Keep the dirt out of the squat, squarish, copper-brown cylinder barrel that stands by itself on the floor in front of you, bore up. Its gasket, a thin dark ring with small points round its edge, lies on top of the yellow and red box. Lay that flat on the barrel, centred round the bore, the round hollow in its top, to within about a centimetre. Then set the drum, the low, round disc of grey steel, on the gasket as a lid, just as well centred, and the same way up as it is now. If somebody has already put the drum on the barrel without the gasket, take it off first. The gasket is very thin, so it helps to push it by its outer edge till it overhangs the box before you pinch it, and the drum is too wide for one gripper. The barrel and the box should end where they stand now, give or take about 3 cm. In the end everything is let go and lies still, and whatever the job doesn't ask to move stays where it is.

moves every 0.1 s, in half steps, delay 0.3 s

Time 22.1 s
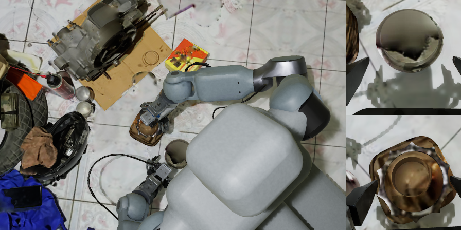C581 R468918308464588469434499575091e582826333 L492922275541574553579500438101e468811164

hold
R497510497
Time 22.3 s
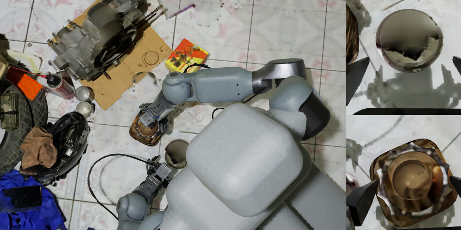C581 R467918307464588469433499575091e581827332 L492922275541574553579500438101e468811164

R493518496
R494518497
R497514500
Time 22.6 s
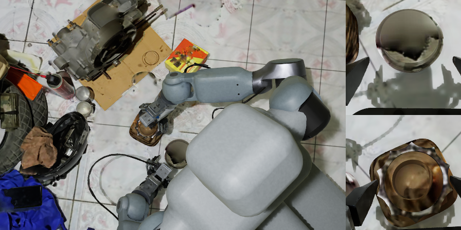C581 R467919307464588469433499575091e581827332 L492922275541574553579500438101e468811164

R499510501
R497508500
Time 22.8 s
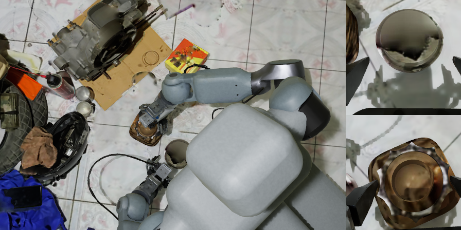C581 R467920307464588469434499575091e580827331 L492922275541574553579500438101e468811164

R499504499
R499504499e497506486
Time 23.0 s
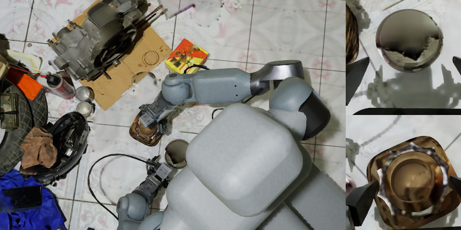C581 R467922307464588469434500575091e580827331 L492922275541574553579500438101e468811164

R497502500500498500514e497508486
R497500497499500499510
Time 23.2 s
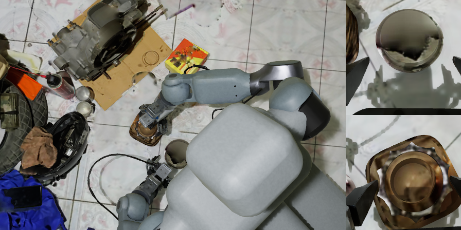C581 R467922307464588469434500575091e580828331 L492922275541574553579500438101e468811164

R499500501500500500508
hold
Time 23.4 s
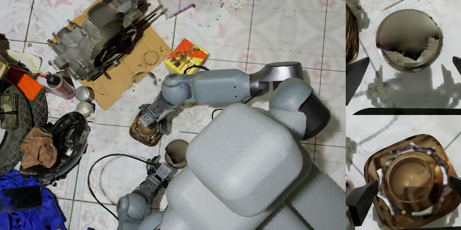C581 R466923307464588469433499574092e580828330 L492922275541574553579500438101e468811164

R500488500
R500478500
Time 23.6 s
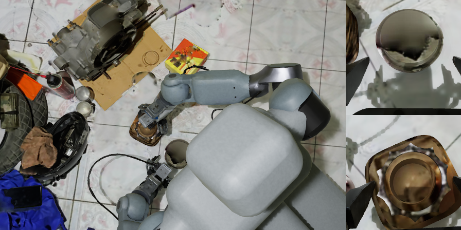C581 R466923307465588469433500574099e579828329 L492922275541574553579500438101e468811164

R500456500
R500438500e516498498
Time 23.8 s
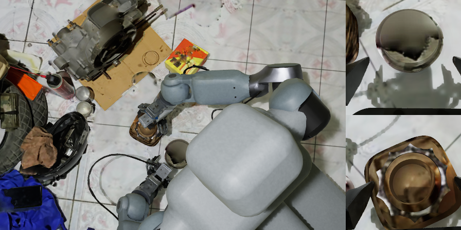C581 R466922307464588469433500574100e579828329 L492922275541574553579500438101e468811164

R496454501e510500493
R494482500
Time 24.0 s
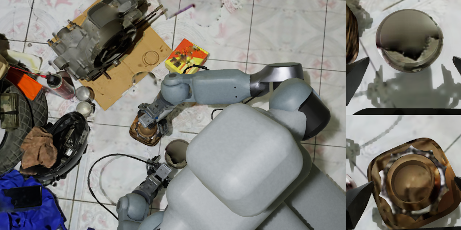C581 R467920307465588468433500574100e580828329 L492922275541574553579500438101e468811164

hold
hold
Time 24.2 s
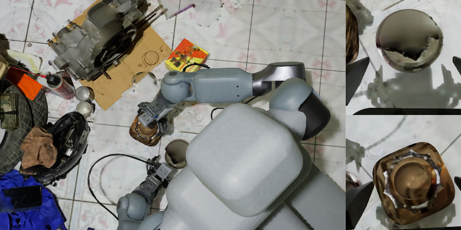C581 R466914307465588469433500574100e581828330 L492922275541574553579500438101e468811164

hold
R521498493497496503500
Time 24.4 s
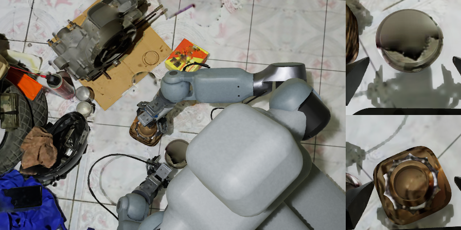C581 R466913307464588468433499574100e582828329 L492922275541574553579500438101e468811164

R542498485494494506500
R562498479492494506500
R566494475492494506500
R566494475493492507500
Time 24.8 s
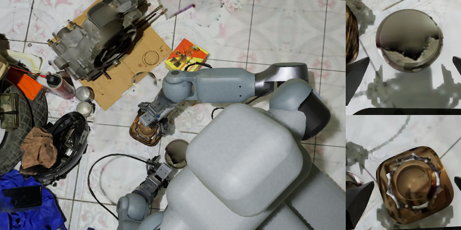C581 R469913306463587467432499573100e585827329 L492922275541574553579500438101e468811164

R567498473493492507500
R569502475493494507500e562476485
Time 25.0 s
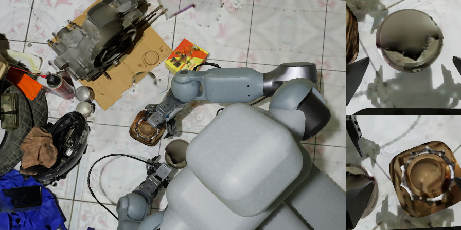C581 R475913304463585463430500571100e591825329 L492922275541574553579500438101e468811164

R569502475493494507500e558476486
R560514478492494506500
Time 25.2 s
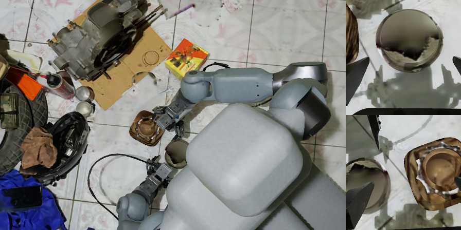C581 R482912301461583460428500569100e598823328 L492922275541574553579500438101e468811164

R551522482493494504500
R542526488496496504500
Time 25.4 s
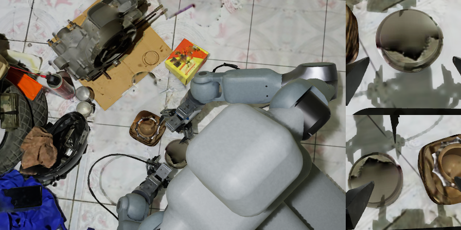C581 R489913298460581457426500567100e604820327 L492922275541574553579500438101e468811164

R537522491497496503500
R528518494
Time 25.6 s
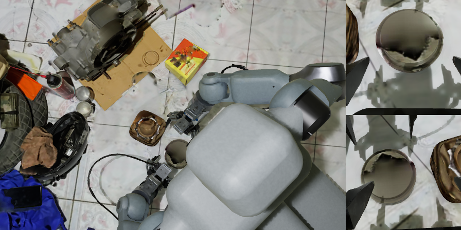C581 R495914296459578453424500566100e608818327 L492922275541574553579500438101e468811164

R520516494497498503500
R517514494
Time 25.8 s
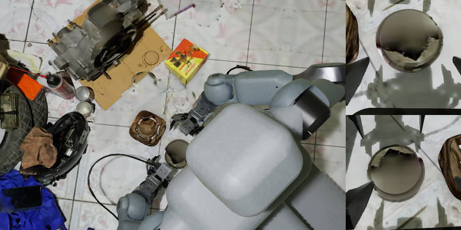C581 R498916294459577452423499564100e610817326 L492922275541574553579500438101e468811164

R516516498497498500500
R511512497
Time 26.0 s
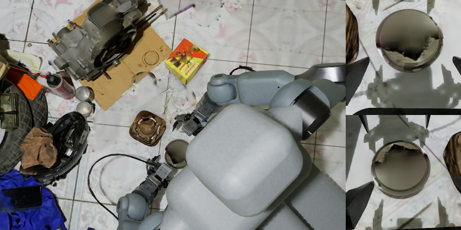C581 R501917294458576451423499564100e611816326 L492922275541574553579500438101e468811164

R511512497499498501500
R510510496497496503500
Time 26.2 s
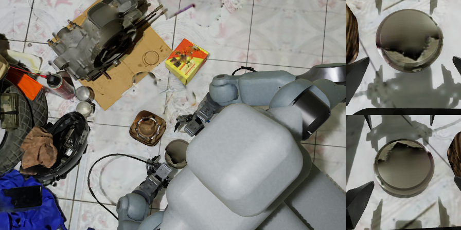C581 R502919293458576450423499563100e612816326 L492922275541574553579500438101e468811164

R511512494
R508508497
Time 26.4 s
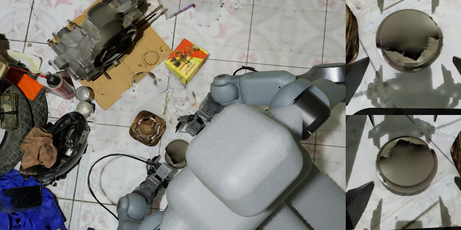C581 R503920293458575449422499563100e612816326 L492922275541574553579500438101e468811164

hold
hold
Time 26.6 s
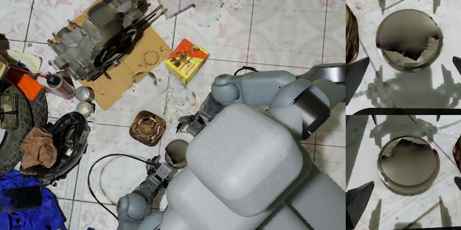C581 R504921293458574448421499562100e612816326 L492922275541574553579500438101e468811164

hold
R497512497 L501512501
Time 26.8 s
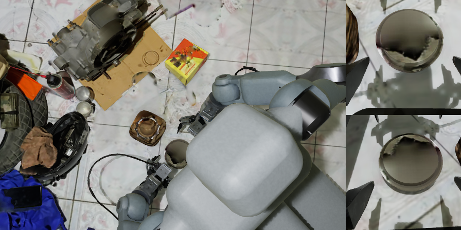C581 R505922293458574447421499562100e612816326 L492922275541574553579500438101e468811164

R496526496 L503522503
R491542492 L506540508
R490554490 L509552511
R491548489 L507548510
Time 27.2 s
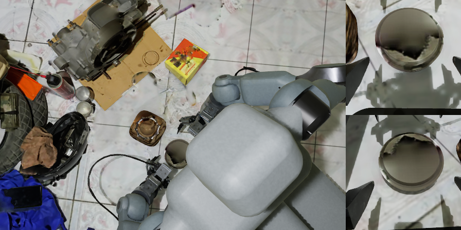C581 R505923292458574447421499562100e611817325 L492923275541574553579500438101e469812164

R494536492 L507536507
R491522492 L506522511
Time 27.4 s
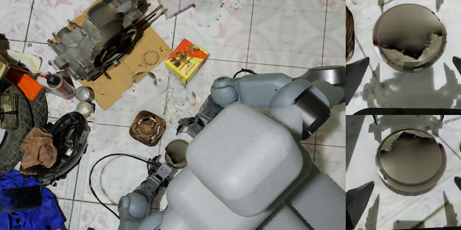C581 R504927291458574447421499561100e608819324 L493928276541574553579500438101e470814166

R490512490 L512512514
R493504493500500500493 L507504510500500500493
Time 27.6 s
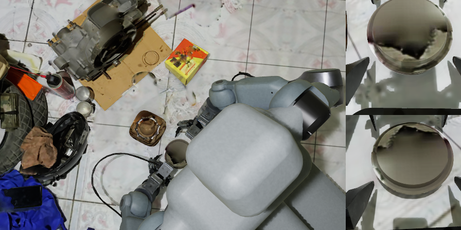C581 R503932290458574447421499562100e606821323 L493932277541574553579500438101e471816169

R497502497500500500493 L503502506500500500493
R496500499500500500486 L501500504500500500486
